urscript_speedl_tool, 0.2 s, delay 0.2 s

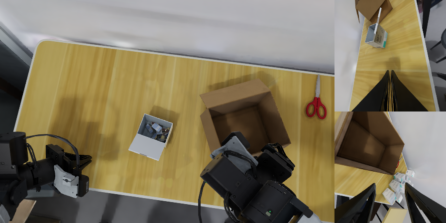R 217 671 75, 42 71 57, 49 -70 51, 59. L -205 770 78, 69 65 32, -10 52 -85, 6. Camera 862, 0 97 25, 100 0 0

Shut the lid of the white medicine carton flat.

speedl(in_tool([-0.003, 0.000, 0.000, 0.00, 0.00, 0.00]), a=5) # right
rq_move(98) # right
speedl(in_tool([0.000, 0.000, 0.000, 0.00, 0.00, 0.00]), a=5) # left
rq_move(241) # left
